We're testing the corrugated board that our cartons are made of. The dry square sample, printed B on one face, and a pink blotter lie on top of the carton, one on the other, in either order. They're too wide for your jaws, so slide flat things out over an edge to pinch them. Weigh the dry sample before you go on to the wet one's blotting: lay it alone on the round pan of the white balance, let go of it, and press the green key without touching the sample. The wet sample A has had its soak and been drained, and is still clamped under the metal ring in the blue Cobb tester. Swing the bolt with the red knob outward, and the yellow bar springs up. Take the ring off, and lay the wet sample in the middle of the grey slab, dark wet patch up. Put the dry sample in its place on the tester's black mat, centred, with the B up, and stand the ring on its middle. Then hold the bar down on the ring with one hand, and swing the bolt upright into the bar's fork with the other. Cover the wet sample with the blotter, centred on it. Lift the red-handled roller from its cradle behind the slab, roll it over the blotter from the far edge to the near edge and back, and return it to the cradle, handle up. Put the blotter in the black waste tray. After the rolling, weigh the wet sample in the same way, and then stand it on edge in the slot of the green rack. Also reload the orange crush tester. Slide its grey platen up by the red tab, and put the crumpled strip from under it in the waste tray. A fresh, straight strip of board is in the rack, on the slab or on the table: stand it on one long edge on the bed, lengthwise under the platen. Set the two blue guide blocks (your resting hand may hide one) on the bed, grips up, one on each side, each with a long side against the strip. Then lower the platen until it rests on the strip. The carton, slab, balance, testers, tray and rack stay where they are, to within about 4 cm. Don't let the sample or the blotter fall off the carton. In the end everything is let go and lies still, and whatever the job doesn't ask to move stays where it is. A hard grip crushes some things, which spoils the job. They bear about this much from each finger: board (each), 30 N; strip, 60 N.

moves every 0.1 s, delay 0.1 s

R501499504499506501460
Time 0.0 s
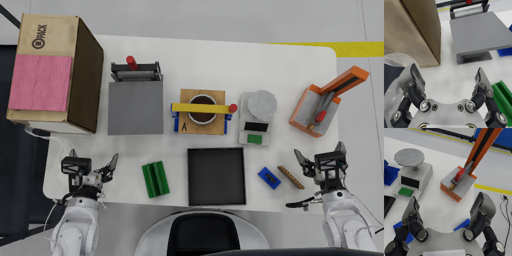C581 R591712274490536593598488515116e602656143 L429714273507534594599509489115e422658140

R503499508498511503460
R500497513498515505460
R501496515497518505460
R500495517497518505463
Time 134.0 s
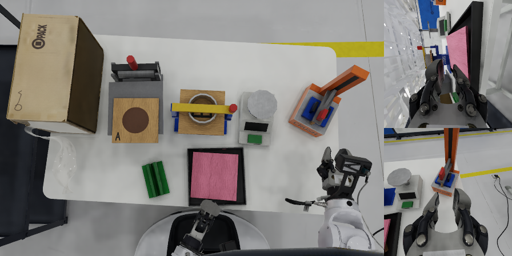C581 R599700268517539591598501481031e585656134 L516727232550526583494596474019e421666168

L479479508502499499500
L472487516503498499500e479489514
L479494515e486493516
L481496515503499500508
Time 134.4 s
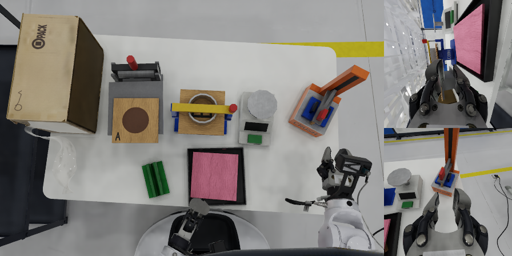C581 R599700268517539591598501481031e585656134 L507721235549523584495597476019e413662170

L477497517503498499508
L469499524504497500506
L470498525504498500500
L470498524504498500500
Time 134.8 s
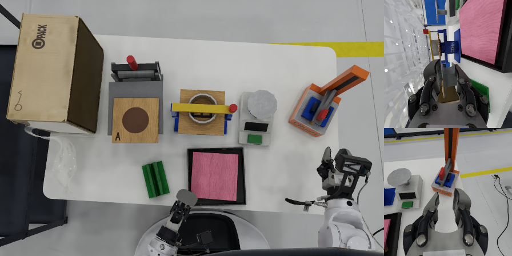C581 R599700268517539591598501481031e585656134 L497719242547519586497598480027e408659173

L469498524504497500500
L469498524504497501500e490491512
L469498524504498501500e490491512
L470498523504498500500
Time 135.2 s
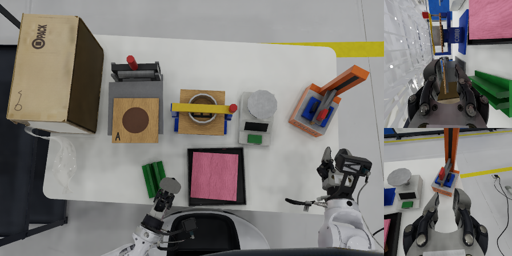C581 R599700268517539591598501481031e585656134 L485718251544514589497599486027e404656176

L470499522504498500500
L469498524504497500500
L469498525504497501500
L470498524504498500500
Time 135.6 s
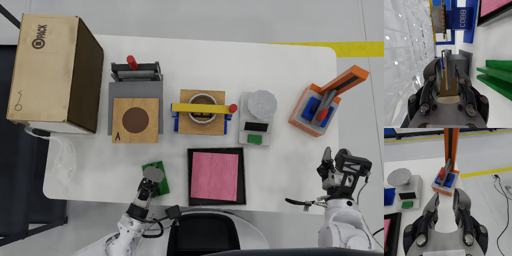C581 R599700268517539591598501481031e585656134 L473717260541509591498600491027e401653179

L471498522503498500500
L474498519503498501500
L480498516503498501500e500500496
L484499513e501502494
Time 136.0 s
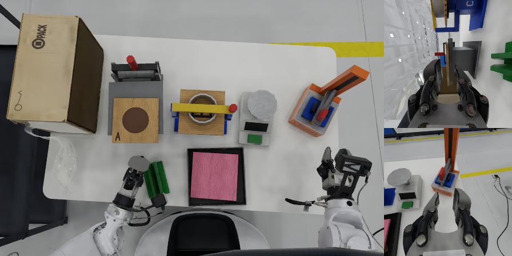C581 R599700268517539591598501481031e585656134 L463716267539505592498600495027e400651181

L486499510501498499500
L489499508
L492500507501499500500
L493499507
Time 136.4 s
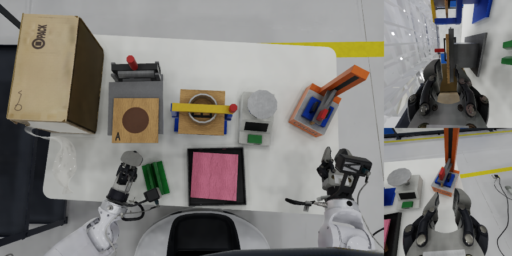C581 R599700268517539591598501481031e585656134 L458716271537503593499600497027e400652180

L493499506502499500500
L494499506e503503494
L494499506e502503493
L495500504
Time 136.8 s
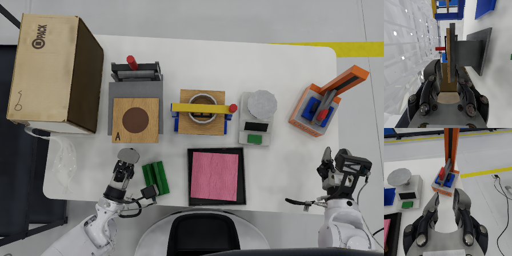C581 R599700268517539591598501481031e585656134 L455716273537502593499600499027e400652179

L497500502
hold
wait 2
L502500507
L505501514
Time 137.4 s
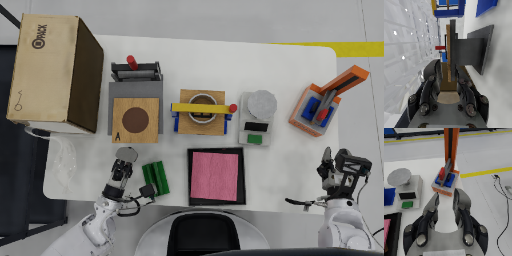C581 R599700268517539591598501481031e585656134 L454716274536502593499600498027e401653179

L506500519
L506500519
L504500511501499501478e507506499
L502499504501499501478e504505495
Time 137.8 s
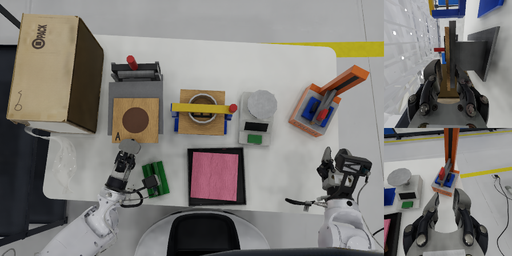C581 R599700268517539591598501481031e585656134 L456716280536502593499600499023e403654181

L499501500500500500487
hold
hold
hold
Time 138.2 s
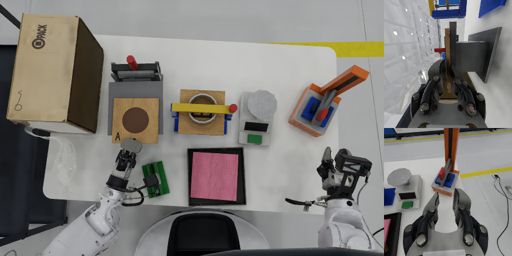C581 R599700268517539591598501481031e585656134 L457716280536501593499600499007e404655180

L498493498
L498485495
L499481494
L500481495
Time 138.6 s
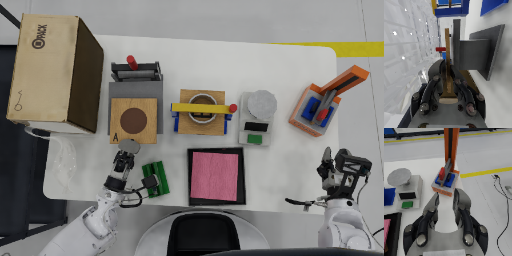C581 R599700268517539591598501481031e585656134 L456713279536502593498600499007e401653179

L500488497
L500495499e499500493
L501499499e501502494
hold
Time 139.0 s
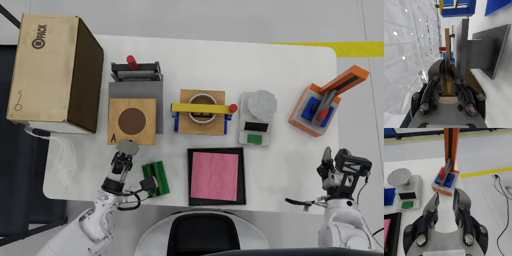C581 R599700268517539591598501481031e585656134 L455709278536502593498600499007e399651178

hold
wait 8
L510483500499503500500
L519467500499507500500
L531458501499509500500
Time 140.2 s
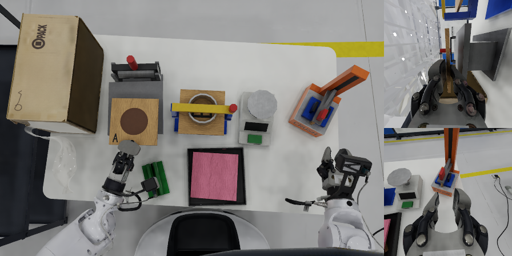C581 R599700268517539591598501481031e585656134 L458706278539503592498600498007e398650177

L538461502499509500500
L540470501500508499500
L536480501500506500500
L535486500499505500500
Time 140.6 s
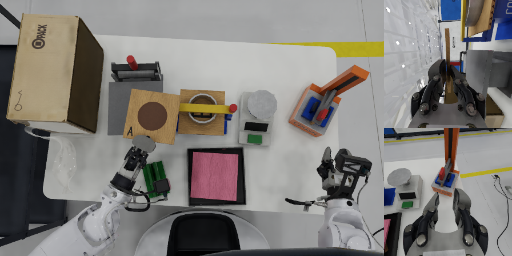C581 R599700268517539591598501481031e585656134 L473692279549504587498600497007e394646179

L522490500e506507499
L522495500e509511499
L528498501499501500500
L538495501499503500500
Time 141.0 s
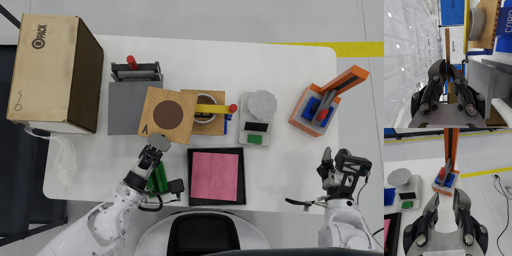C581 R599700268517539591598501481031e585656134 L484689279552504585498600496007e397649180

L522496501
L522498501500501500500
L529501501500501500500
L538499500500502499500
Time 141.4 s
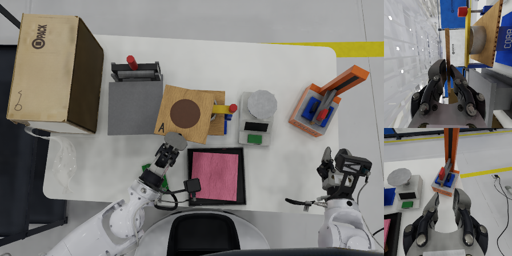C581 R599700268517539591598501481031e585656134 L495688279555505584497600496007e402653182

L522501501
L522501501500501500500
L528502502499501501500
L538500501499502500500
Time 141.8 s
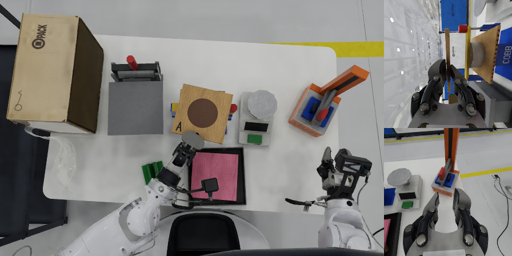C581 R599700268517539591598501481031e585656134 L506688280557505582498600496007e409658185

L522500501
L522502501500501500500
L528503502500501501500
L538501500500502500500
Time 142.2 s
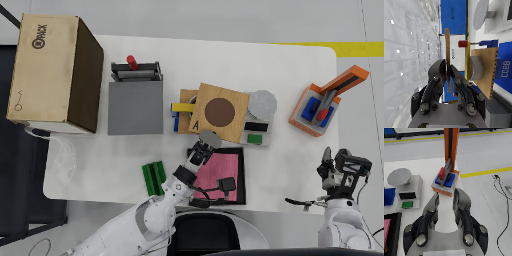C581 R599700268517539591598501481031e585656134 L518688280558505581498600496007e416662188

L522501500
L522502501499501501500
L529502502499501501500e520503515
L539499501500502500500e526504518
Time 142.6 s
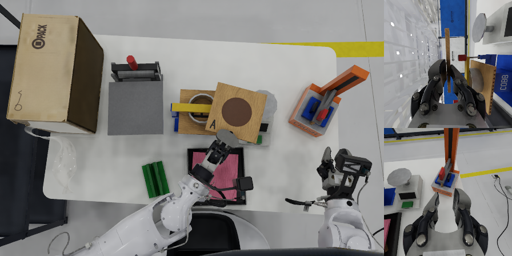C581 R599700268517539591598501481031e585656134 L529688281560505580498600495007e424665191

L523501500
L522505501500502501500
L528507503
L538505502499502500500
